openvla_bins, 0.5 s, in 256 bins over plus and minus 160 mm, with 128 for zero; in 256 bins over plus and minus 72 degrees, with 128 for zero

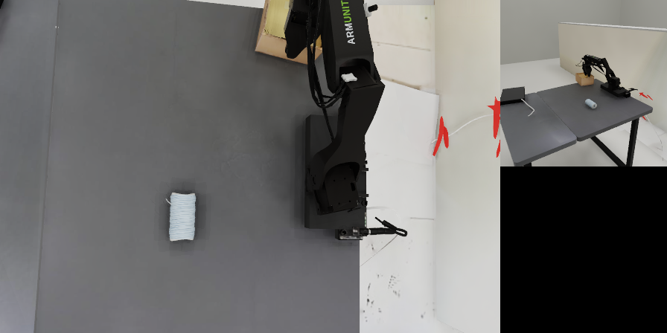R 51 -156 378, -16 11 98, -15 98 -14, 35. Camera 416, 15 -11 -98

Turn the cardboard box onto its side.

124 138 153 125 129 129 87
